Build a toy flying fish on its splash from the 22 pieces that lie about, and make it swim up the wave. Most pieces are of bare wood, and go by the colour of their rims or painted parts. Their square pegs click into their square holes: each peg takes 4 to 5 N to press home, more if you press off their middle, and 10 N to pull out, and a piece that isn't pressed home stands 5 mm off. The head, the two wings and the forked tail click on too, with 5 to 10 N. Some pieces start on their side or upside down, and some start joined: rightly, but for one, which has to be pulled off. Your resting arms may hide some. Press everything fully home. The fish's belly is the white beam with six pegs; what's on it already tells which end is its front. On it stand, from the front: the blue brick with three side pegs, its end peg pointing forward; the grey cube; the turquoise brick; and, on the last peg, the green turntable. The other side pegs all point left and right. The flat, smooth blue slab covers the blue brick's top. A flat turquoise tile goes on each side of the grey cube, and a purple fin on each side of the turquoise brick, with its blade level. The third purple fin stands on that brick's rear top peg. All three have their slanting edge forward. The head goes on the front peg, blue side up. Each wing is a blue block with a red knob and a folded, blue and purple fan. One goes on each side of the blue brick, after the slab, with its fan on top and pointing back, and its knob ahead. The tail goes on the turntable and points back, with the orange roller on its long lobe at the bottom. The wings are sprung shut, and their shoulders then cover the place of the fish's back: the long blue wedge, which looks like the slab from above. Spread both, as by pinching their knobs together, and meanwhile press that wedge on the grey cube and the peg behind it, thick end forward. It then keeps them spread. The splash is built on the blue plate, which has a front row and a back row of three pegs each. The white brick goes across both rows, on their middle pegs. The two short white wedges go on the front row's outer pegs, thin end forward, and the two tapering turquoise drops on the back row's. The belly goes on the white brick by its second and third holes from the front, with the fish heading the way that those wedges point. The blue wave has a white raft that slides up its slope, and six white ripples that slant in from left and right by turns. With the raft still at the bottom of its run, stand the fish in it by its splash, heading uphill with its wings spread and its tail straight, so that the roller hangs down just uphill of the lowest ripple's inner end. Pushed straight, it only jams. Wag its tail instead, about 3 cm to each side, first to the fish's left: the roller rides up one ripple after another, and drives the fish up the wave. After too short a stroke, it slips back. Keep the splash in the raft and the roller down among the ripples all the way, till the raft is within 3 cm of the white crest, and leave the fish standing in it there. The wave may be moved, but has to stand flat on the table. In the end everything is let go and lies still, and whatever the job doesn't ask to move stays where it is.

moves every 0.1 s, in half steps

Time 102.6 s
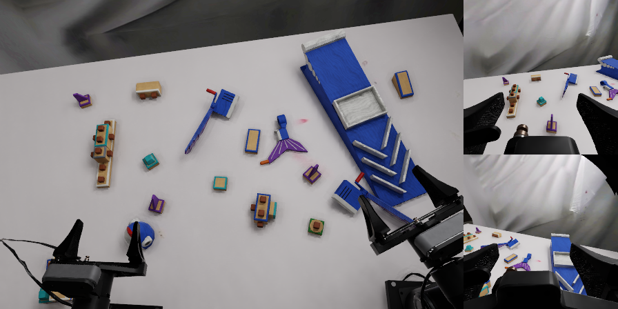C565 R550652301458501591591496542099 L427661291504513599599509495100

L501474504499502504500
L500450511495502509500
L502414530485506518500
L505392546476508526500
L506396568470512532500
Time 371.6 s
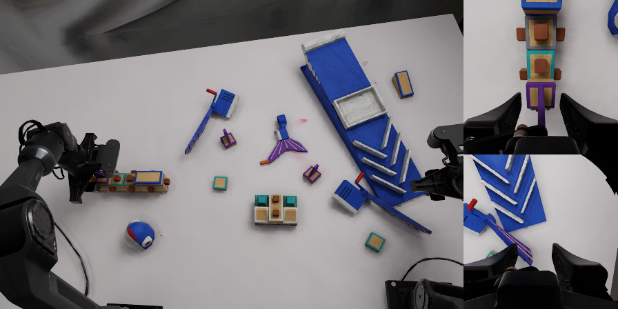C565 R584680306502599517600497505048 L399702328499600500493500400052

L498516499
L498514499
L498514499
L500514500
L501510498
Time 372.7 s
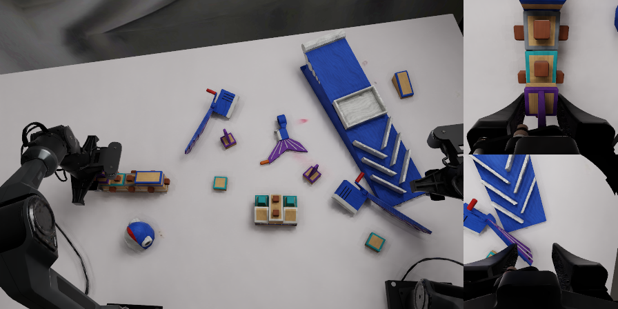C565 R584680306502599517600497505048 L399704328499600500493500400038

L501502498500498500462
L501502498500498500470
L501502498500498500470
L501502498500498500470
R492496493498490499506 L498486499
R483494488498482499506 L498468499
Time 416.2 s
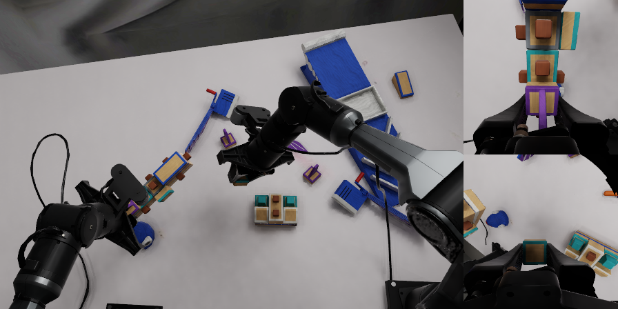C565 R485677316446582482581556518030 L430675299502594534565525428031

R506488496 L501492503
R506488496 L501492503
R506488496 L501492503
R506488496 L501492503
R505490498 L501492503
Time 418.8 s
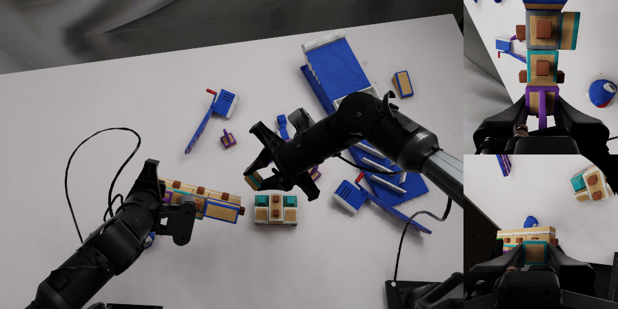C565 R494659308428569491559554440030 L448666307502579562470559425031

R495508502 L549478524519542526490
R497508503 L553478525519542526490
R497508503 L555478524519542526490
R497508503 L557476524519540526490
R497508503 L555478524519538524490
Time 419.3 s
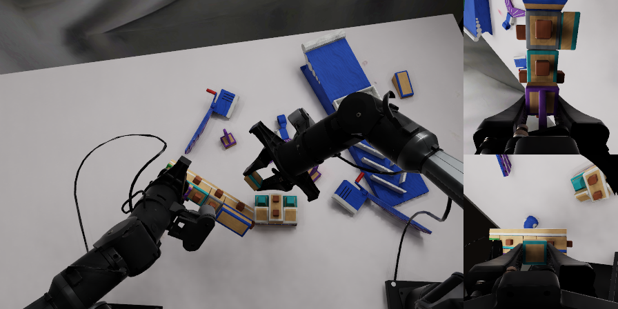C565 R494659308428569491558554439030 L458662311510572569441560446031

R497508503 L540484518515528518490
R497508501 L535486516512524515490
R497506501 L533488516510520514490
R497504501 L533488516510518514490
R497504501 L529490514511516512490
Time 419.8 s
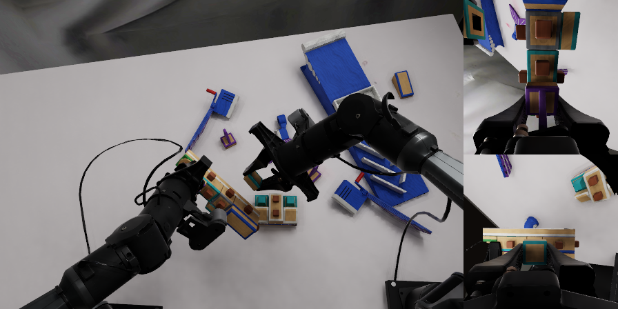C565 R493660309428569492558554439030 L466659314516567573427558463031

R497504501 L523490512509514510490
R497504501 L521492512507514509490
R497504501 L521492512507512509490
R499504502 L521492512507512509490
L518494510506510508490
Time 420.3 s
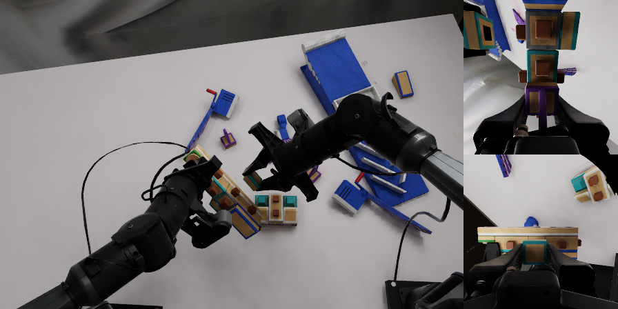C565 R493660309428569492558554439030 L469658315519564574422556472031

L512496508504506506490
L508496507502504505490
L504498506
L504498506
L505500504
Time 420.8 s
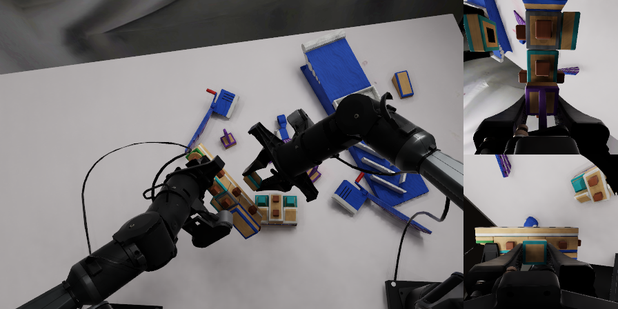C565 R493660309428569492558554439030 L470657316520564574421555474031

L504500506
L504498506
L502498505
L502498505
L502500505
L502500505
L502500505
L502500505
R497500497504502499490 L502500505
R494500494507506498490 L503498503
R489506490505506498490
R489506490
R490508492
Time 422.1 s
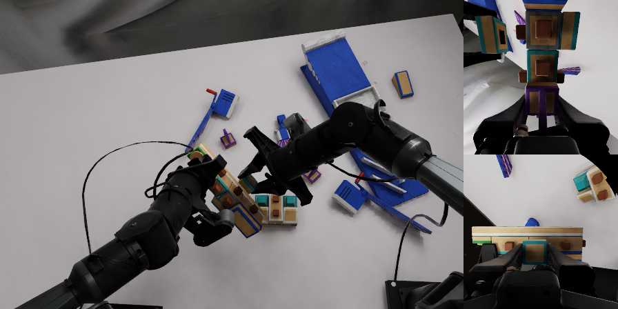C565 R491661308428569495557555439030 L471657316520564574420555475031

R490508492
R490510492
R489512494
R493512495
R497512497
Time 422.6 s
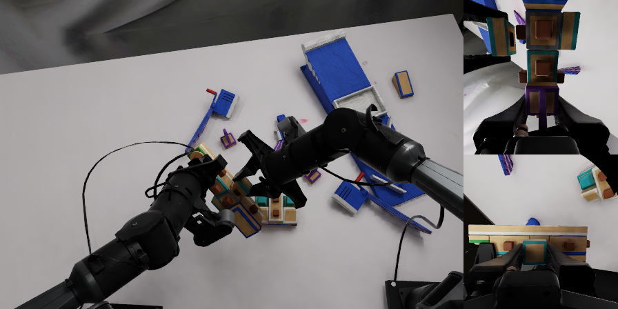C565 R488662307428569496557556440030 L471657316520564575420554475031

R501508496
R501506496
R501506496
R501506496
R501506496
R501506498
R503506497
R503504499
R503504499
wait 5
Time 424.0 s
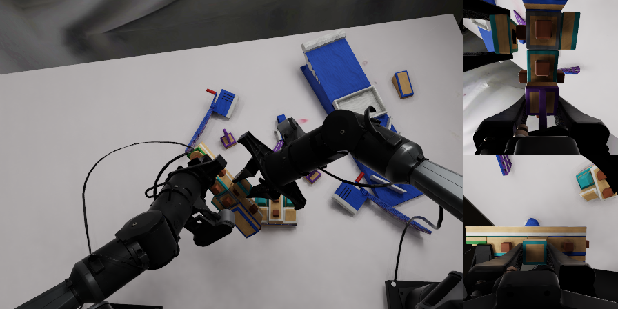C565 R488663307428570496557555439030 L471657316519564575420554474031

hold
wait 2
R504502501501498503490
R505502504
R503500503
R501496503
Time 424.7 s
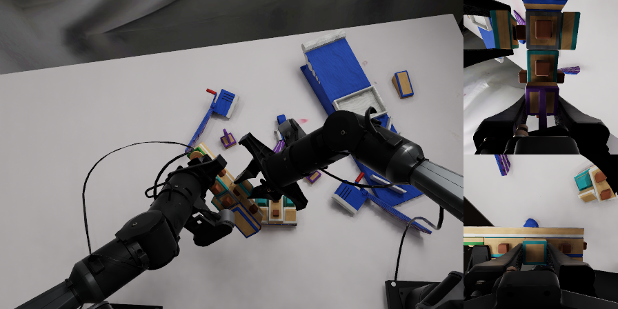C565 R489664307428570495558556440030 L471657316519564575420554474031

hold
hold
hold
hold
hold
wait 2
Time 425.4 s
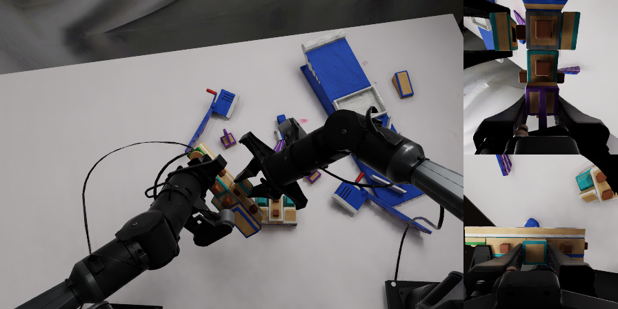C565 R489663307428569496557556440030 L471657316519564575420554474031

hold
R498500499
R496500501502502501490
R494502500
R492504499
R490504499
R488504498
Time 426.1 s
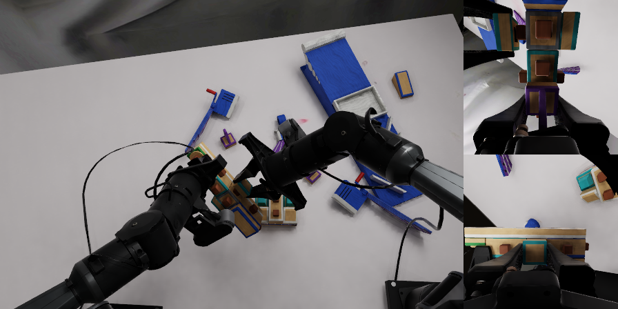C565 R488664307428569496557556440030 L471657316519564575420554474031

R492504499
R494504500
R496504501
R496504499
R496504499
R496504501
R494502498
R494502498
R496504501
R496504499
R496502499
R496502499
R496502501
R500502500
R506500500
R506500500
R503502497
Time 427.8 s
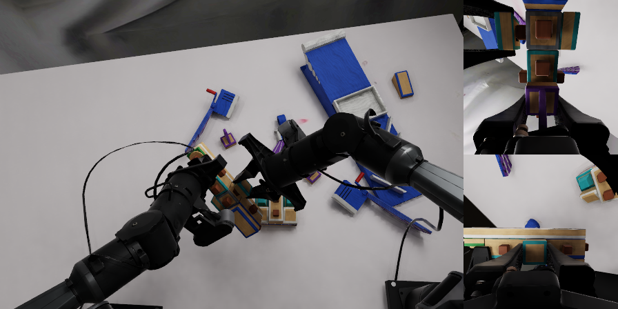C565 R488664307428569497556556440030 L471657316519564575420554474031

R501500496
R499500496
R496500494
R494500494
R494500498
R494498498
R494498498
R494498498
R494498498
R494498498
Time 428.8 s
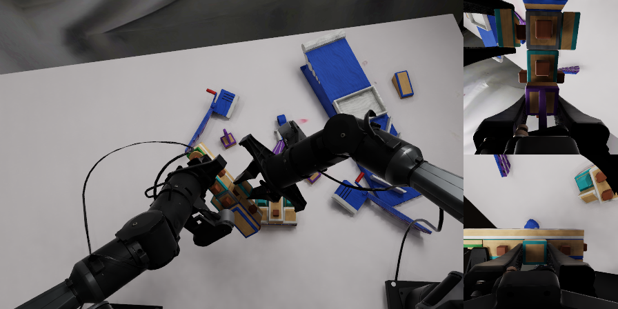C565 R488665307428569497556556439030 L470657316519564575420554474031

R494498498
R495498496
R497498497
hold
hold
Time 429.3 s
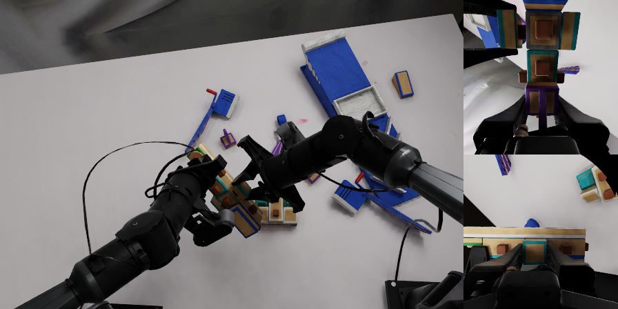C565 R488665306428569497557557440030 L471657316519564575420554475031

hold
hold
L496502501
L496502501
R498502499 L500500500
R497502497499500497490 L504496501500500500490
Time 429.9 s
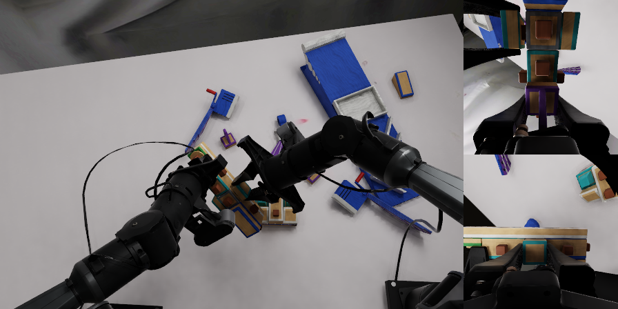C565 R488665306428569497556556440030 L471657316520564575420555475031

R495504496 L506494502501500498490
R493504495 L508492501
R492506493499496497490 L512490502501502496490
R491506490 L514486503502502494490
R489508490 L518484502503502492490
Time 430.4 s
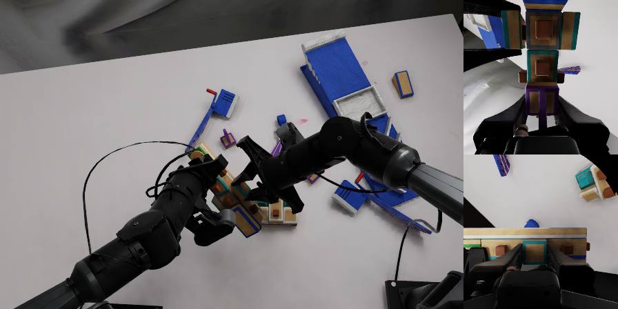C565 R487665306428570497556556439030 L471657316519564575420554475031

R488508487 L520482503503502491490
R488508487 L518484502503502491490
R489508488496496499490 L518484502501502490490
R489506488496496499490 L518484502501502490490
R491506488496496499490 L518484502501502490490
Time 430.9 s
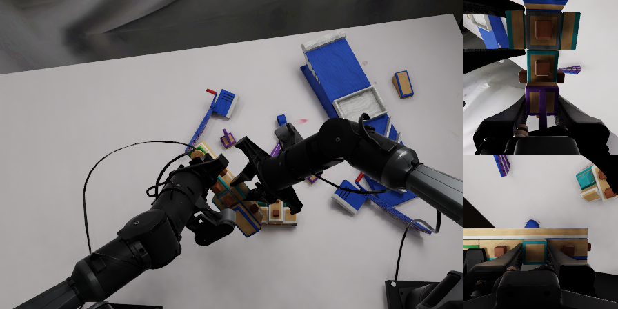C565 R487665306428570498556556439030 L471657317519564575419554475031

R491506490 L518486502501502490490
R491506490 L516486502501502490490
R493506491 L516486502501502490490
R493506491 L516486502501502492490
R493506491 L516486502501502492490
R493506491 L516486502501502490490
R493506491 L516486502501502490490
R493506491 L516486502501502490490
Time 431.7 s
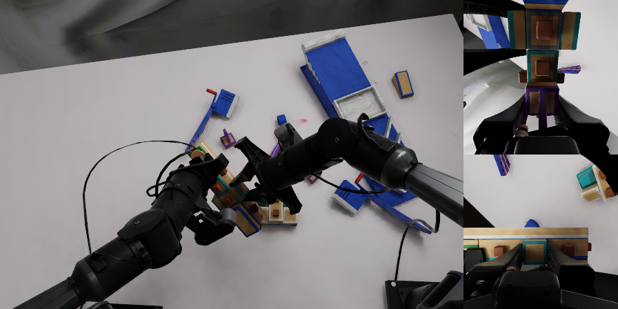C565 R486666306428570497556556439030 L471657317519564575419553475031

R494504494 L516486502501502490490
R496504492 L519486500503504491490
R496504492 L521484501503504491490
R496504492 L521484501501504490490
R496504492 L521486501503504491490
R496504492 L521484501503504491490
R496504492 L521484501504504489490
R498502493 L521484501504504489490
R498502493 L521484501504504489490
R500500494 L523482502504504489490
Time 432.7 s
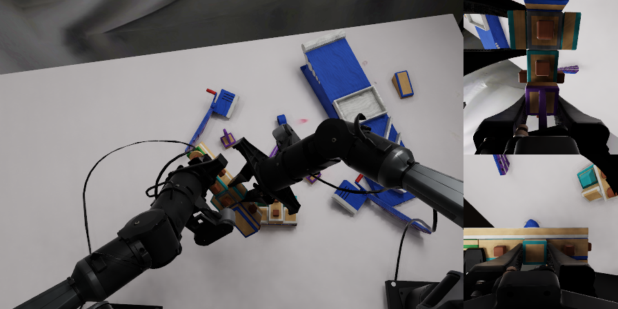C565 R486666306429570497557555439030 L471657316518564574419553473031

R500500494 L523482502504504489490
R500500494 L523482502504504489490
R500500494 L523482502504504489490
R500500494 L523482502504504489490
R500500494 L521484501503504491490
R500500494 L523484502504504489490
R500500494 L523482502504504489490
R501498496 L515488499503504491490
R504496499500500500490 L510494497502504494490
R506494502 L503500497501502496490
R509492505 L497504497
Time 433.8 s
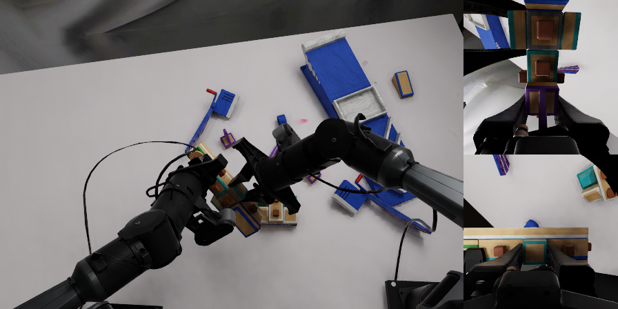C565 R486666306429570497557555439030 L471658316518564575420553473031

R509492505502500501516 L497504497
R507490505502500501516 L497502497
R506490506502502501513
R507490511 L492500497
R506490513 L492500497
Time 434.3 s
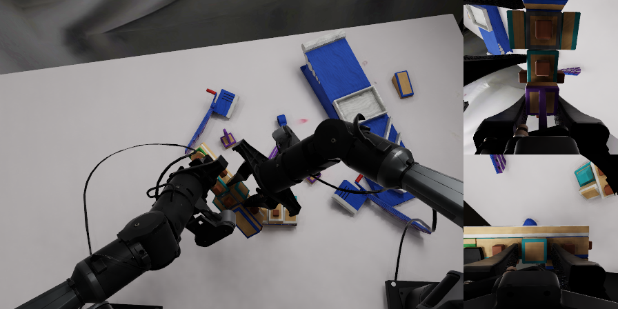C565 R486666305429570495558554439045 L471658316520563575420555475031

R508490513 L494500498
R516480514 L492500499
R524472515 L492500497
R533466514 L492500497
R537460515506502502500 L490502499
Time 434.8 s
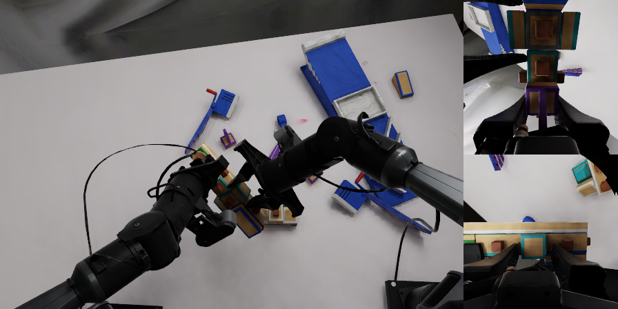C565 R487665304429570493559553439045 L472658316521563575421556476031

R534470523513498500483 L473502503497490501490
R531484528520492497483 L457502508496484501490
R530496530530482492492 L433502515494472498490
R536506530536474487500 L410502521492462497490
R541516529539466484500 L390504525489454496490
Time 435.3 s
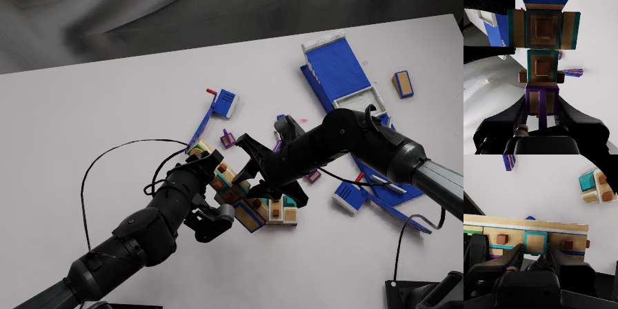C565 R488661306429571496562559449031 L471656318522562575426561471031

R548528525540460478500 L370506526486446497490
R557540518539454473500 L353510527485440501490
R567550509537450468506 L338510528483434505490
R570554495524458468500 L349512519486442510490
R580564484521454463500 L332514519483436513490
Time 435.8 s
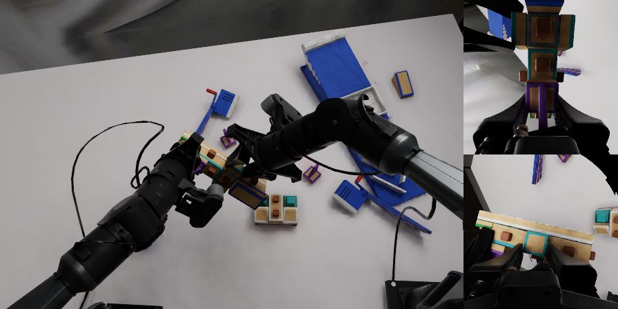C565 R486658314429571504567569472033 L466655322521563575439568460031

R583566474511458462500 L338518513483440517490
R584566466507462462500 L346520510484444520490
R589570459499466461500 L350522505483448524490
R590572455496468463500 L352522505485448524490
R590572455496468463500 L353522503485448524490
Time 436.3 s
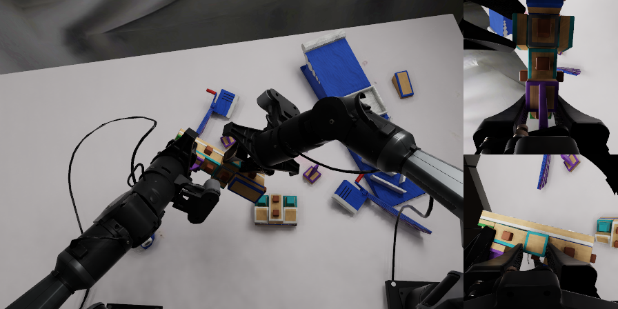C565 R485657317430571508568570480033 L464654323521563575442570457031

R590572455496468463500 L353522503485448524490
R590572455494468462500 L353522503485448524490
R590572455494468462500 L353522503485448524490
R590570455494468462500 L353522503485448524490
R590572455494468462500 L353522503485448524490
R590572455494468462500 L353522503485450524490
R588572455494468462500 L353522503484450526490
R590572455494468462500 L353522503484450526490
R500500500500500500500 L500500500500500500490
hold
R505504493 L494500500
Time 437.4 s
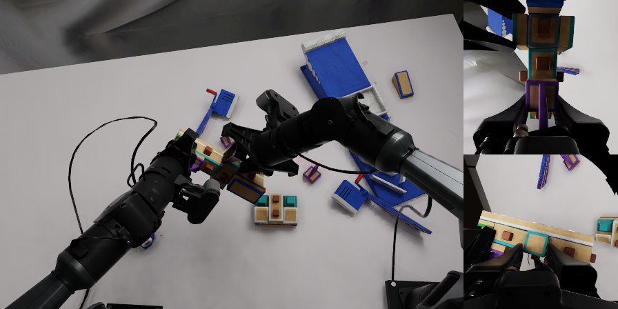C565 R484658317430571507568570479033 L464655323520563575442569457031

R508502496502496494500 L494502500499494502490
R511504498504494495500 L491500501498494499490
R513502500504494495500 L490500503498494499490
R513502498503496497500 L490502503498494499490
R513502498503496497500 L493502502
R517506500510490495500 L471502505496486501490
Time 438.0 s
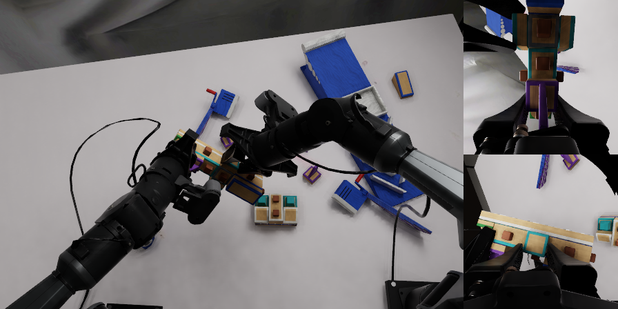C565 R484658316430571507569569478033 L464655323519563575441568457031

R521510501517484493500 L451504506493480502490
R528518504525476488500 L425508508490470505490
R534524506531468483500 L399512511487460506490
R537528502530468481500 L395514510487458508490
R547536498530462475500 L372518508485452512490
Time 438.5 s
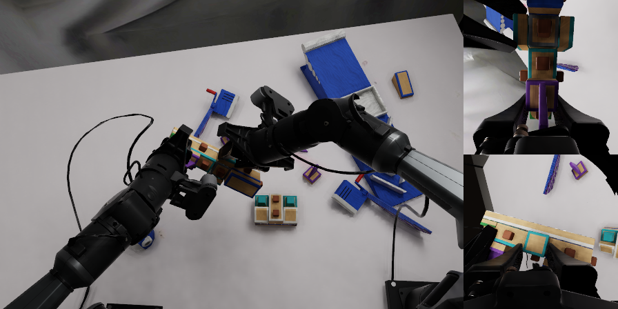C565 R482657319429569512568572488033 L462654324517564575445570454031

R557544495531456466500 L349522508481444517490
R560546487525458466500 L356522505481448517490
R568550481519460464500 L355524502480448521490
R562540498519468471500 L394518494486464516490
R546520525526474480514 L436508496491478507490
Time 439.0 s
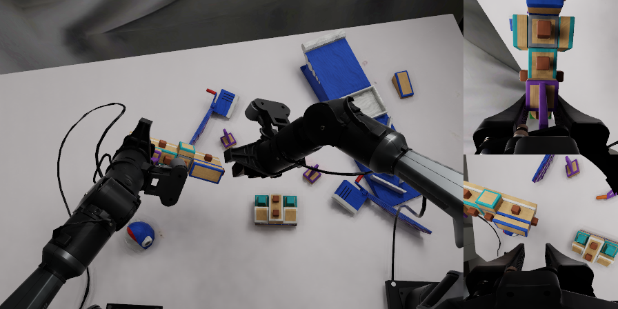C565 R488664314439579503579560514028 L441656326493570571455561435031

R544520530531470479500 L457506496494486506490
R544520532531468479493 L470506494494490506490
R543516534533466480487 L480510491494494506490
R542514536532466482493 L484510492494496504490
R542514536530466481500 L484510492494496504490
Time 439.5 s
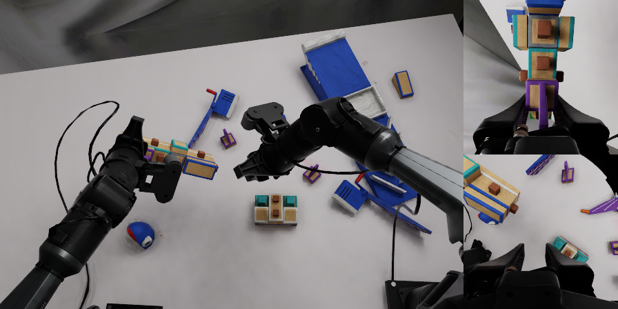C565 R494670315451587502578543546028 L438656326489570570458561433031

R543514534528466480500 L486510493494496504490
R545514535529466478500 L486510493494498504490
R543514534529464478500 L486510493494496504490
R543512534526464480500 L486510493494498504490
R541512534526462480500 L488510492494498504490
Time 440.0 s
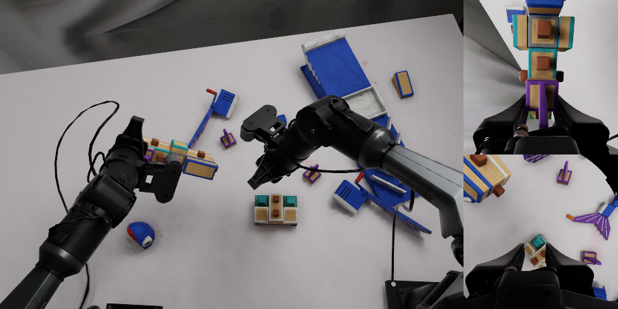C565 R500675318462593503567525570028 L438656326489570570458561433031

R541512534524462479500 L487510493494498504490
R541512534524462479500 L487510493494498504490
R542514532522460480500 L488510492494498504490
R540512531522460480500 L488510492494498504490
R541514529520460479500 L487510493494498504490
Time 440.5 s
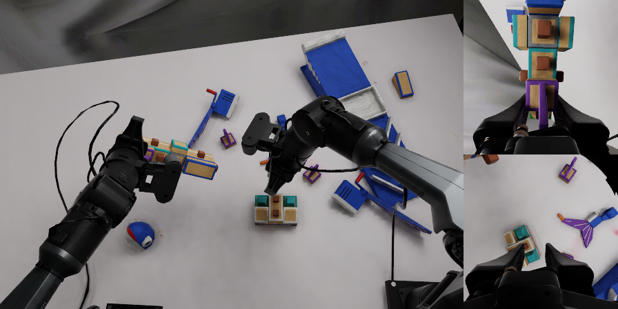C565 R505679320473596504548510587028 L438656326489570570458561433031

R541514529520460479500 L487510493494498504490
R541516527518460479500 L488510492494498504490
R542516525518460479500 L488510492494498504490
R545518524517460476500 L487510493494498504490
R545520524515458476500 L486510493494498504490
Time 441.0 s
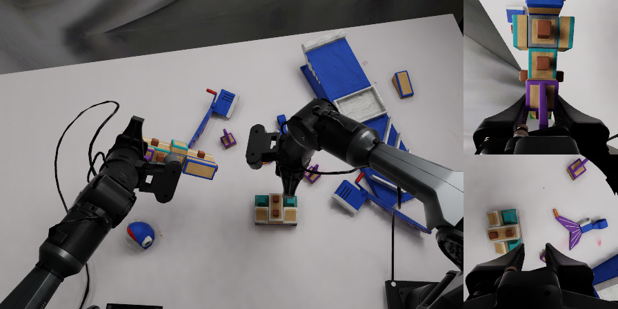C565 R510684322485599508517495598028 L438656326489570570458561433031

R545520524513458475500 L488510492494498504490
R545520524512458477500 L488510492494498504490
R545520522511460476500 L488510492494498504490
R545520522511460476500 L487510493494498504490
R545520524511458476500 L487510493494498504490
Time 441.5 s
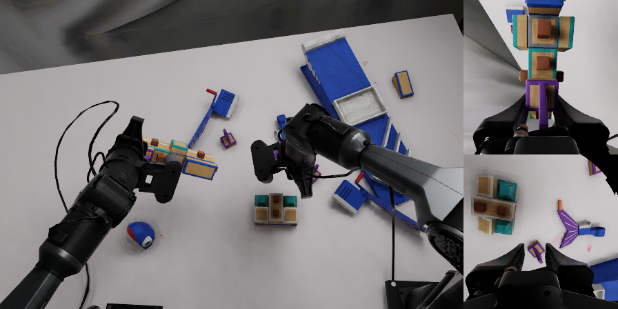C565 R516688324498599510486489598028 L438656326489570570458561433031

R545520524509458475500 L490508492494498504490
R542520525509458475500 L490508492494498504490
R540518525508458477500 L490508492495498502490
R540518525508458477500 L489508494
R538516524507460479500 L491508495
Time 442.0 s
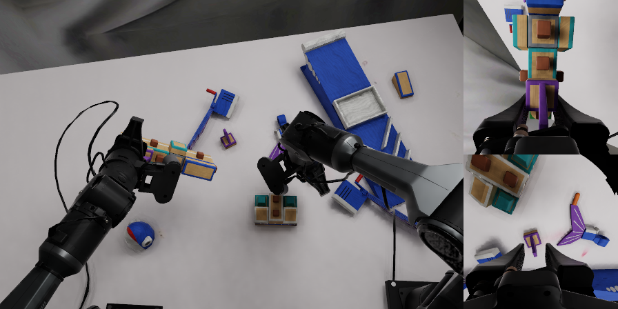C565 R521693325509599513458492590028 L437656326488571570458560432031

R532510524507472486500 L491508495
R528508523507476487500 L493508495
R526506522506478489500 L493508495
R526508522505478487500 L493508495
R524506521504480489500 L493508495
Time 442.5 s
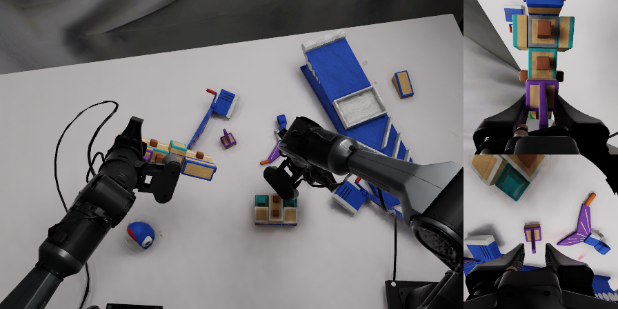C565 R525696327517597516440497580028 L437656326488571570458560432031

R524506521504480489500 L493506495
R525506519503480491500 L494506494
R521504518505486493500 L496506494
R517500517505492498500 L495506496
R516498516 L495506496
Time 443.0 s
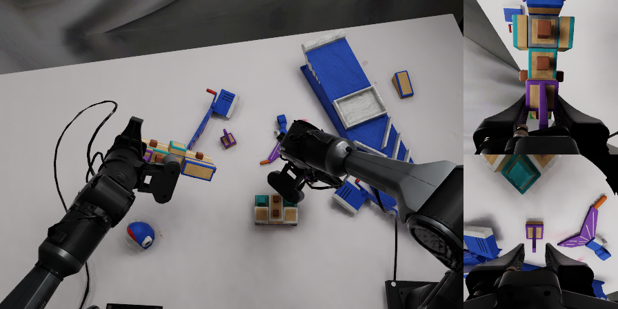C565 R527697328520596518433500574028 L437656326488571569458560432031

R514496515 L495506496
R514496515 L495506496
R514494515 L495506496
R514494515 L496504494
R514494515 L498504495
R514494515 L499504497
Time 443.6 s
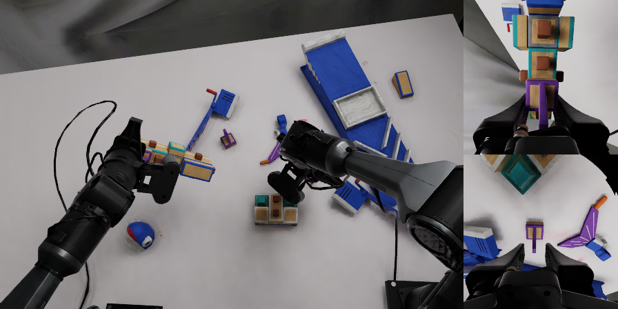C565 R527697327520596518432500574028 L436657326487572569458559431031

R514494515
R512494513
R509494512
R506494508
R502494505
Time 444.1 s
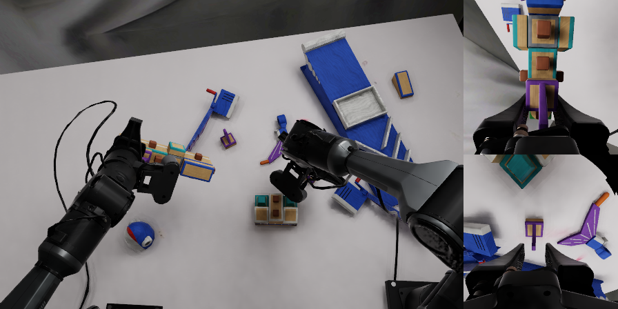C565 R528698329520596519432500573028 L436657326487572569458559431031

R502494505
R503494503
R503494503
R502494505
R502494505
R502494505
R502494505
R502494505
R503494503
R501496503
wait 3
R501514492496502499500
R499530485492502499500
